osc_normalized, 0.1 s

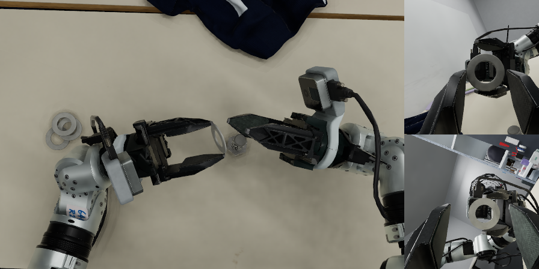R 317 -41 160, 18 91 37, 32 30 -90, 52. L 303 2 153, 13 -93 34, -88 -27 -40, 35. Camera 241 10 683, 13 0 -99, -3 -100 0

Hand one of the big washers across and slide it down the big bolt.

[0.000, 0.000, 0.000, 0.000, 0.000, 0.000, -0.30, 0.000, 0.002, -0.002, 0.000, 0.000, 0.000, 1.00]
